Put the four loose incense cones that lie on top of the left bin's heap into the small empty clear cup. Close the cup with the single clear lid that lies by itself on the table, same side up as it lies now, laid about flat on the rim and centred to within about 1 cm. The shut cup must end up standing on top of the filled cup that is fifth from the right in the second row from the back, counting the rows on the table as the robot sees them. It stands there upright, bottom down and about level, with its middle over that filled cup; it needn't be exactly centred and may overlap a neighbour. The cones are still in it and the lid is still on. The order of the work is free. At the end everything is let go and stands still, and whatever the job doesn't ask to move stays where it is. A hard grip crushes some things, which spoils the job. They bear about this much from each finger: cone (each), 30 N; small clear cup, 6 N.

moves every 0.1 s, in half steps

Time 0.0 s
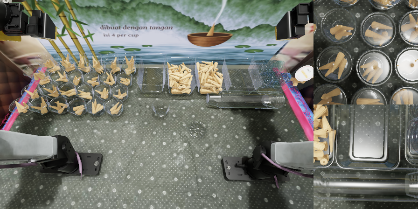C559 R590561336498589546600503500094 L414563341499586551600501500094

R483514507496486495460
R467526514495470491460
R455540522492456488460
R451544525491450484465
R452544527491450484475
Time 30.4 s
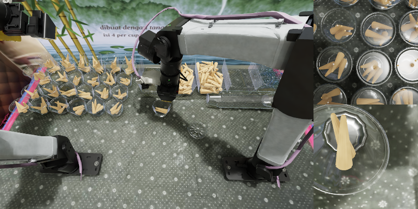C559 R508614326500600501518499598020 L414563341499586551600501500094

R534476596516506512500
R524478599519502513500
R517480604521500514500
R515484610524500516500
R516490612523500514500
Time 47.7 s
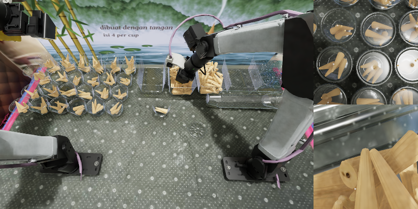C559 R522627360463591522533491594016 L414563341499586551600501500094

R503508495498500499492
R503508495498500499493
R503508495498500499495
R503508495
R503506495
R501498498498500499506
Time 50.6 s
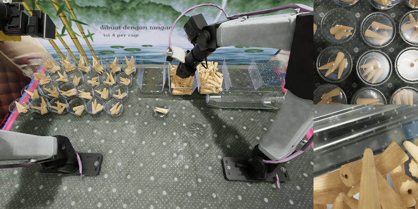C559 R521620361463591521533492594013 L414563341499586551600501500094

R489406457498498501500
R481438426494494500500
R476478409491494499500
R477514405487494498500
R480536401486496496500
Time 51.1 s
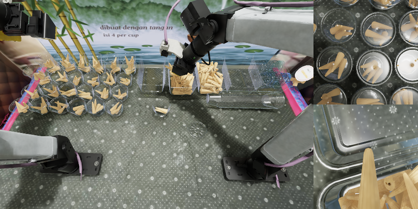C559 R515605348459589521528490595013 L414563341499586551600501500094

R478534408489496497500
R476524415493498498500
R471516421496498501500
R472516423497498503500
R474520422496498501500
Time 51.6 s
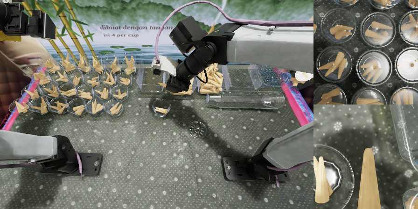C559 R508606330457589517523493597013 L414563341499586551600501500094

R476542430493500496500
R480556443491500490500
R490560461490502488500
R500568481489504485500
R506574494486506483500
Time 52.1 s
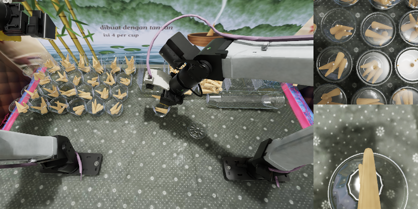C559 R503609321457589514520495598013 L414563341499586551600501500094

R510580497486504481500
R511574496486502481500
R511558495489502485500
R511550495491502486500
R509546495492502488500
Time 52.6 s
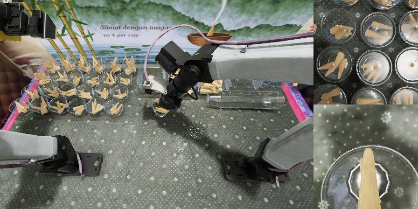C559 R504617321464593509522499598013 L414563341499586551600501500094

R509548495492500488500
R507550496492500488500
R507548496492500488500
R507544496492500488500
R507536496493500490500
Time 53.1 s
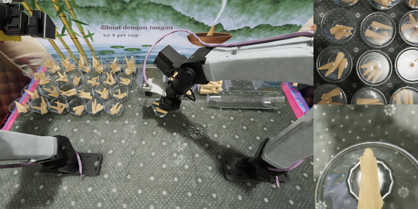C559 R504621321467594507522500598013 L414563341499586551600501500094

R507530496495500491500
R505524496496500493500
R505524496496500493500
R505524494496500493500
R505522496496500493500
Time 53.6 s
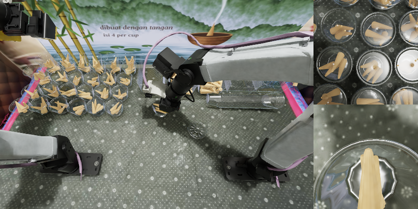C559 R504624321469595506522501598013 L414563341499586551600501500094

R505514496
R504506499
hold
hold
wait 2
R502494499500500500514
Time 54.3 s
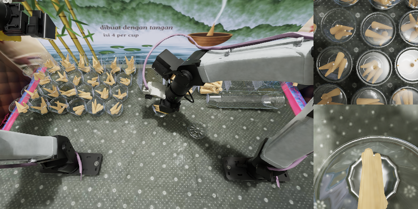C559 R504625321470595505522501598015 L414563341499586551600501500094

R500488500500500500509
R500462500506496492500
R501436502510490486500
R509418514518484476500
R523416526521480466500
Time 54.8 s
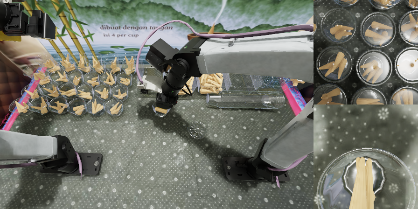C559 R502614323475596510518494598022 L414563341499586551600501500094

R542450548521480460500
R555488563518480457500
R560518565514480456500
R560522574512482459500
R552510582516480464500
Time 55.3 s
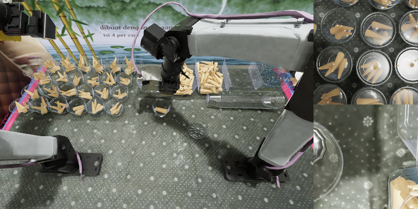C559 R507611335494598519505481598022 L414563341499586551600501500094

R545502585517480468500
R544502587520478469500
R544506587519478467500
R544506587517478468500
R539514578513480469500
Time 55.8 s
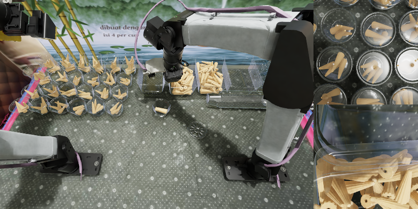C559 R513613352508595530491471595022 L414563341499586551600501500094

R535520565508484472500
R530522551506486477500
R526520542505488482500
R520510530505492488500
R513510523501494491500
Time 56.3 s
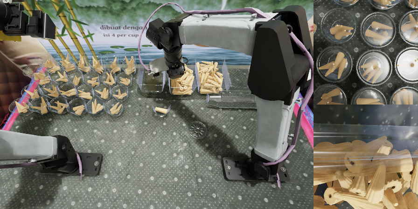C559 R518617359516593533482470594022 L414563341499586551600501500094

R510512518500496494500
R510518518498496494500
R513520515496498493500
R513520515496498493500
R512518513496498495500
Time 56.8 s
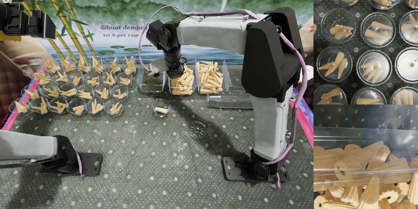C559 R518620362518593531481472594022 L414563341499586551600501500094

R511516509496498495500
R511510507
R508506506
R508504506
R508504506
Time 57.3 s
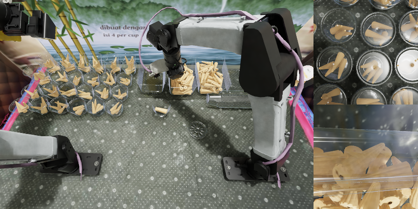C559 R518621362518593531480473594022 L414563341499586551600501500094

R509504503
R507504504
R505502503
hold
hold
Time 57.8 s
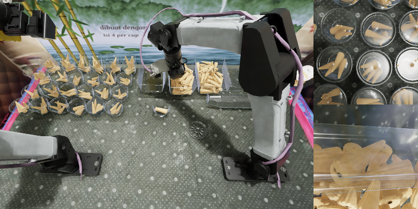C559 R519622363519593530479474594022 L414563341499586551600501500094

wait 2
R503506503
R504510505
R504516507
R504520507
R504522505
R505522503
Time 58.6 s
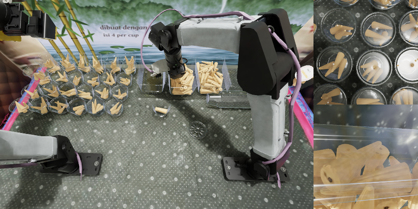C559 R520623364519593531480473594022 L414563341499586551600501500094

R504522501
R505520496
R506518494
R506516492
R506514492
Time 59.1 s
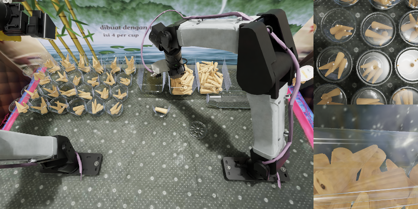C559 R520624365519593531480473594022 L414563341499586551600501500094

R506514492
R505512494
R503506497
hold
hold
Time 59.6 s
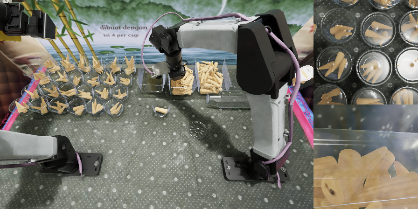C559 R520626364520593530479474594022 L414563341499586551600501500094

hold
R500500500500500500495
R500500500500500500495
R499500498500500500492
R499500498500500500492
R500500500500500500493
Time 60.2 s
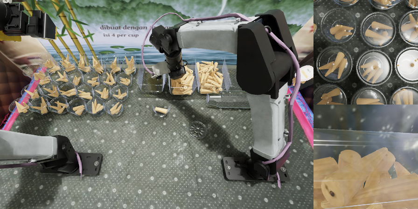C559 R520626364519593530479474594011 L414563341499586551600501500094

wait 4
R500492500
R501484498
R501474496
R502462493
R503462495
R501464496
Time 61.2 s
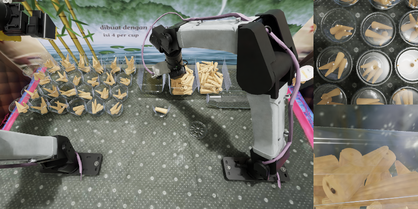C559 R521626364520593530479474594009 L414563341499586551600501500094

R499466496
R499468498
R499468498
R499468498
R499470498
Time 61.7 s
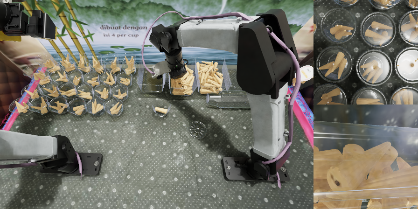C559 R521624363521594529479476595009 L414563341499586551600501500094

R498474501
R495480504
R495488504
R497498503
R499504502
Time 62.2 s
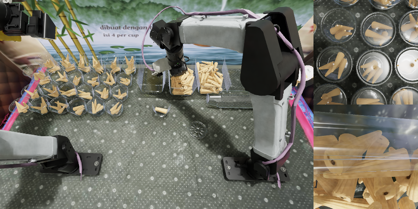C559 R521621364520593530479474594009 L414563341499586551600501500094

R499504502
R499504502
R498502501
R498502501
R498504501
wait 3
R502478499
R502452499
R492424480497504503500
R485408457494508506500
R481436426486514510500
R472464402481516514500
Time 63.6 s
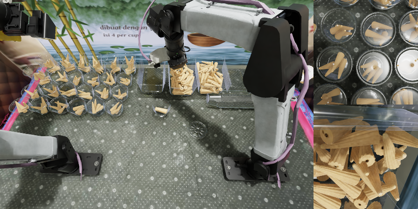C559 R518608361517594531484472595009 L414563341499586551600501500094

R470490394479518515500
R467508393477520515500
R470516394476522518500
R466514397479522519500
R465508400479522521500
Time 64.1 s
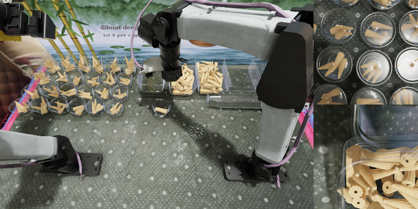C559 R511608343510598520496480598009 L414563341499586551600501500094

R460502404481522520500
R458504404481524520500
R463526413479522515500
R470546423477520507500
R477548444480518502500
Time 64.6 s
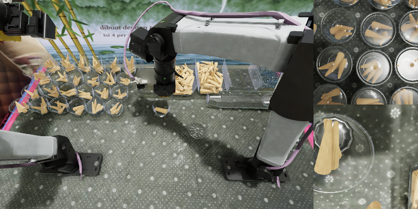C559 R505610327503599510507490599009 L414563341499586551600501500094

R486552467482514497500
R492558480483508493500
R498568486484504488500
R500566485483502486500
R502552487486502490500
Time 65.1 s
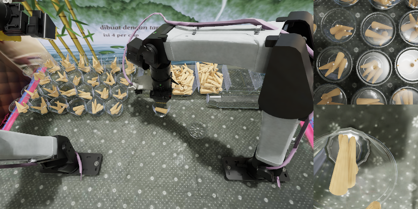C559 R503617325506600505511495599009 L414563341499586551600501500094

R500544487487502491500
R500540487489502491500
R500544487489502491500
R500544487489500491500
R501542489489500491500
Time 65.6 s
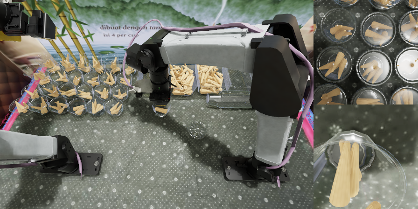C559 R503620325509600502512497599009 L414563341499586551600501500094

R501538489489500491500
R501532489489500493500
R499526490492500494500
R499520490493500496500
R499518490493500496500
R497518490493500496500
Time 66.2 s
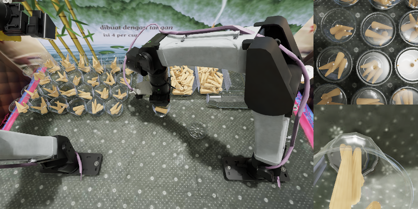C559 R503623325511599500512498599009 L414563341499586551600501500094

R497516490493500496500
R500510492
R502502493
R503498495
R501498498
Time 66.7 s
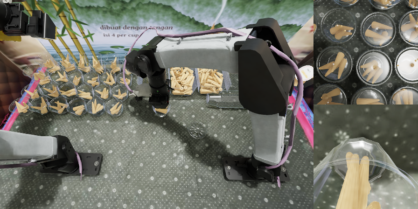C559 R503625324512599498512501599009 L414563341499586551600501500094

hold
hold
hold
hold
R502492499500502500510 L517508495496502501490
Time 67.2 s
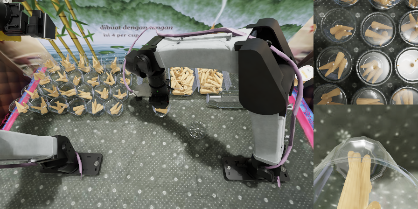C559 R503625324512599497512501599011 L414563341499586551600501500092

R500484500502502501510 L535518491492504500490
R500454500503510503507 L558530484488504502494
R500428500504516507500 L568540477484504503500
R500426500506516506500 L551530476488498502500
R520418498507522508500 L543526476489496504500
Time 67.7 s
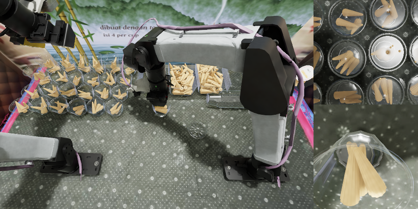C559 R502620324511599497517500598019 L426569340503590544600501491085

R541410496507526508500 L541526477489494504500
R551404495507530510500 L549532475487496504500
R570422495508530512500 L551534474487498504500
R589448498507532510500 L546534473485496505500
R601470494506530506500 L545534476485496505500
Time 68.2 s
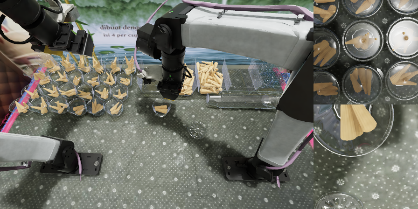C559 R511606322506600500533498595019 L438573337503592538599501488085

R569482500506522506500 L530528480487494506500
R560484505509520510500 L530532482485494507500
R565486507510520512500 L534536481485496507500
R582486502510524512500 L546540480483498507500
R565484507512520511500 L530534482485496507500
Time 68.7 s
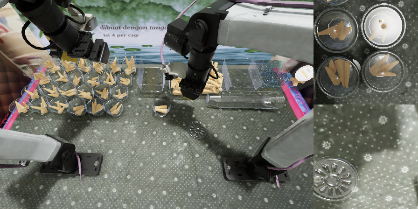C559 R528604321505600500547498588019 L448578333504595532599501485085

R561482506512518513500 L531534484485496507500
R564488505512518511500 L533534484485496507500
R580490503510520512500 L544538480483498507500
R564488505511516509500 L533534484486498509500
R562486504511514509500 L533532484488498508500
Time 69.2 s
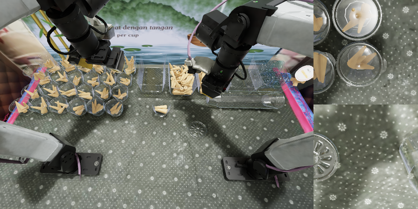C559 R543601321500600504561497579019 L457583331503597525598501482085

R566490503511514509500 L536532483488498508500
R581492498509516510500 L546538480485500507500
R565492501511512507500 L533532486487498506500
R563490500511510507500 L534530488489498505500
R566494496508510506500 L541530485489498504500
